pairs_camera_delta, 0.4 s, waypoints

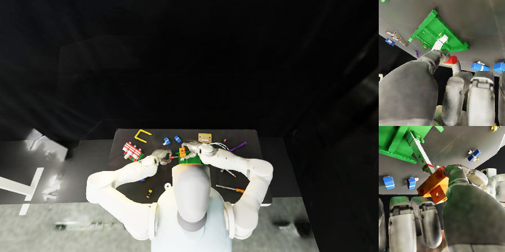R -29 188 1323, -51 52 69, 14 84 -53, 62, tips -44 -60 206, -42 -134 205, -18 -76 102, 2 -78 94, 20 -85 82. L -135 229 1359, 48 41 78, -15 -84 53, 11, tips -41 90 191, -42 109 193, -20 77 100, 0 79 94, 18 86 83. Camera 1366, 1 -54 -84

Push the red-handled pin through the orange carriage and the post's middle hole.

R: position x=+0 y=+13 z=+20 rotation rx=+0.0 ry=+0.4 rz=-0.3 grip=-44 index index_x=+0 index_y=+0 index_z=+0 | L: position x=+0 y=+0 z=+0 grip=-11
